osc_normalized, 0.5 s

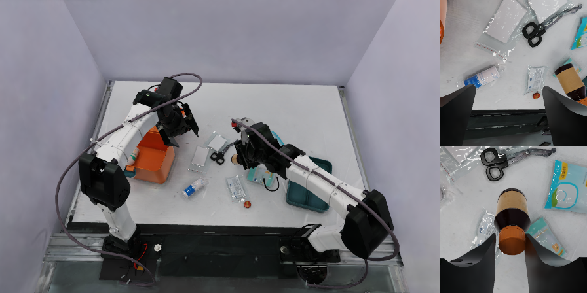R 286 -81 150, 56 40 -73, 57 -82 -1, 28. L 343 129 183, 29 -20 -94, 36 -88 30, 75. Camera -165 0 978, 51 1 -86, 2 -100 0

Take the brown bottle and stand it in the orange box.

[-0.087, 0.179, 0.040, 0.137, -0.230, 0.022, 0.64, -0.010, -0.286, 0.012, -0.077, 0.156, 0.230, -0.73]
